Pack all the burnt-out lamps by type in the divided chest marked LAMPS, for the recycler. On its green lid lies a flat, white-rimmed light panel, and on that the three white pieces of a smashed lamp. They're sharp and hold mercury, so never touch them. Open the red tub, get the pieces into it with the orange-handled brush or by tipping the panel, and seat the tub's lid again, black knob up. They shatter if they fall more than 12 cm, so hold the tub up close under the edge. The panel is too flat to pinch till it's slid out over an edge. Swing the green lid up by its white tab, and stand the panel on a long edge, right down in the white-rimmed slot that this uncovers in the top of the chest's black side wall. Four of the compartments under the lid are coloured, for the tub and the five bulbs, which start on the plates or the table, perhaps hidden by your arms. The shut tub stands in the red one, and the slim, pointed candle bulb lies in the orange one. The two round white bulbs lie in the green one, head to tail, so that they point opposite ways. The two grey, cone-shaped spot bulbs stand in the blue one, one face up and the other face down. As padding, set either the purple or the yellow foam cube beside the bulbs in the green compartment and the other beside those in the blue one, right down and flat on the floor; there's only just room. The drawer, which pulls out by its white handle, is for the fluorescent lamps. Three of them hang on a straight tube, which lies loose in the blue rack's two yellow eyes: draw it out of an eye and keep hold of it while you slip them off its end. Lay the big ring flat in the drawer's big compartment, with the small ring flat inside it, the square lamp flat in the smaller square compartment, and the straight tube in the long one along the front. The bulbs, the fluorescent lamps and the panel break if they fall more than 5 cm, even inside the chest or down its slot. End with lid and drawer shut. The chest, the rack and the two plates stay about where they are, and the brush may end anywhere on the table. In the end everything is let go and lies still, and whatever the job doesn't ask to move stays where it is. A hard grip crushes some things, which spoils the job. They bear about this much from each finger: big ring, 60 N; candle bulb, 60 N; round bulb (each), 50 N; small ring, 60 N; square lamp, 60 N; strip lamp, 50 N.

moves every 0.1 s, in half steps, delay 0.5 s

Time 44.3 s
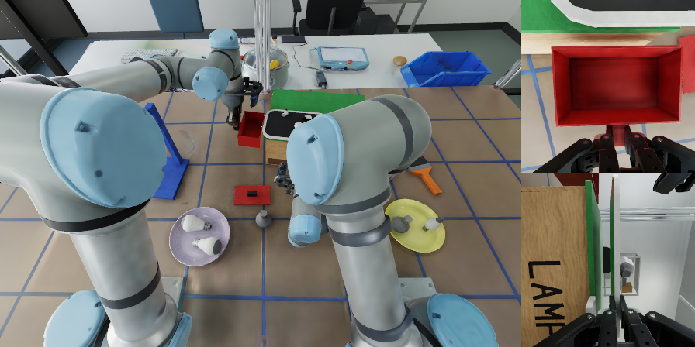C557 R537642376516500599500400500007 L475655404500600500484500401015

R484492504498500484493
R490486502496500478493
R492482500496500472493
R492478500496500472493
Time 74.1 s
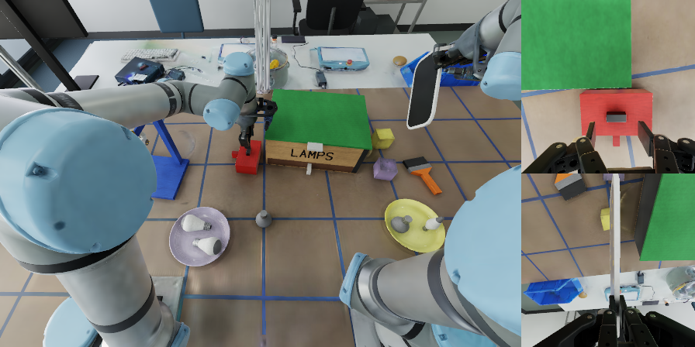C557 R620594396510579561401500516007 L487658389503599510482511402056

L508482494510504498500
L504492496
L502498496
hold
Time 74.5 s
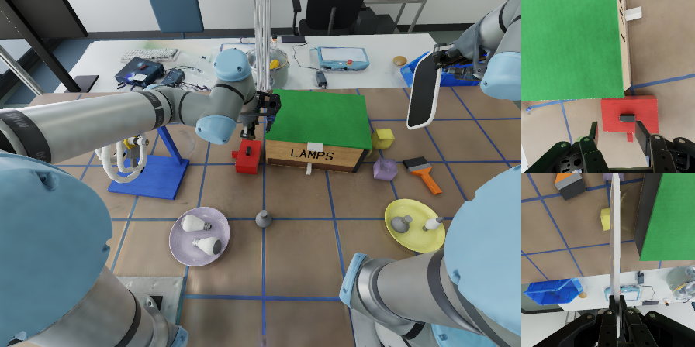C557 R620594396510579561401500516007 L492643388511594532478534409048

hold
hold
hold
L504502502
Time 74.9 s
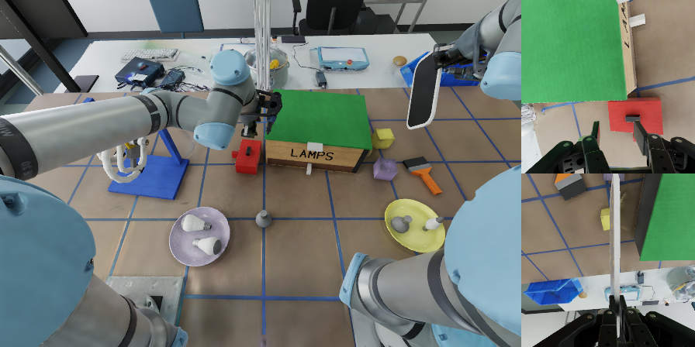C557 R620594396510579561401500516007 L493640387513592538476540411045

L518506502504500500500
L540510503512504500500
L568516503520506500500
L596522496530510497500
L618526488536512495500
L636526476542512493500
L647522461546514489500
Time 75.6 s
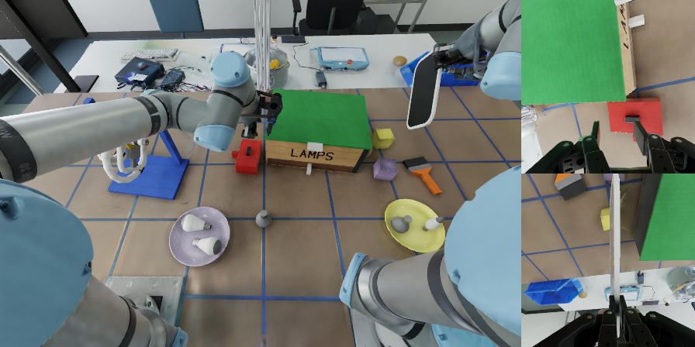C557 R620594396510579561401500516007 L494640387513591538476540412045

L651518445548514487500
L647514431548514483500
L639510420546512481500
L623506414540510481500
